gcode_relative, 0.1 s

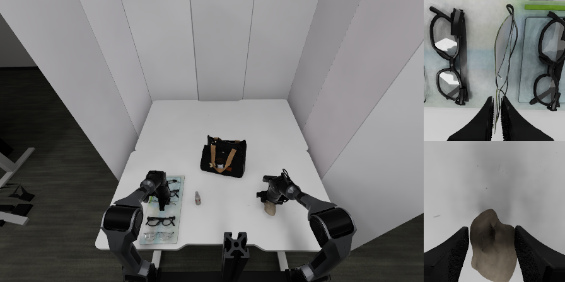R 311 -235 80, 14 -3 -99, -14 -99 1, 51. L 302 276 85, -1 -1 -100, 100 3 -1, 8. Camera -126 27 973, 69 2 -72, 1 -100 -2

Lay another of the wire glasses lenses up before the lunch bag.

T1 G91 G1 X0.0 Y0.0 Z0.0 A0.0 B0.0 C0.0 S40.8
T2 G91 G1 X-0.1 Y0.5 Z-1.6 A0.0 B0.2 C-12.5 S1.2
